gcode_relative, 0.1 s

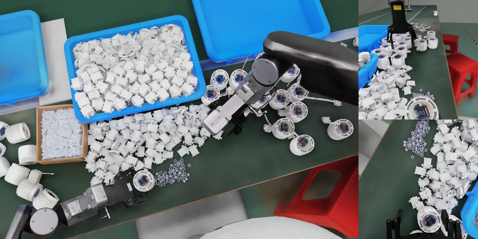R 356 -120 118, -17 37 -91, 86 51 4, 68. L 249 122 83, 19 -88 -43, -98 -21 0, 52. Camera 181 37 952, 24 -5 -97, -22 -97 0

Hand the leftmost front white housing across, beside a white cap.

T1 G91 G1 X5.7 Y-2.7 Z-3.3 A-0.9 B-0.3 C2.4 S69.4
T2 G91 G1 X-4.7 Y15.9 Z-2.2 A0.1 B0.0 C1.4 S11.2
